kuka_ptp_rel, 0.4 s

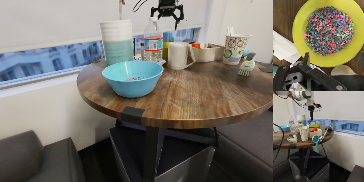R joints 6 32 -14 -63 7 95 -137, 712 -37 135, -1 0 -100, -74 -67 1, 85. Camera 197 490 193, 74 -48 -47, -57 -82 -6

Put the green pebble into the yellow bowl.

PTP_REL {A1 -0.05, A2 0.02, A3 0.04, A4 0.00, A5 -0.02, A6 0.04, A7 -0.01}
GRIP(84.1)
